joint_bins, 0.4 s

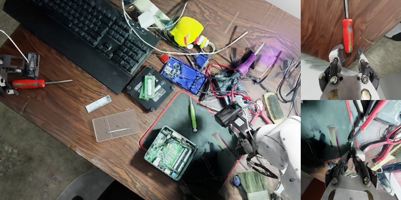R joints -17 -55 -1 -78 -27 -21 63, 443 -153 11, 4 14 -99, 94 -34 -1, 6. L joints 60 5 -20 -101 43 -30 -23, 222 498 32, 7 -11 -99, -82 -58 1, 40. Camera 221 20 894, 20 13 -97, 54 -84 0

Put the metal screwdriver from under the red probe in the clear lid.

132 143 126 114 130 128 141 0 115 119 110 123 120 109 104 70
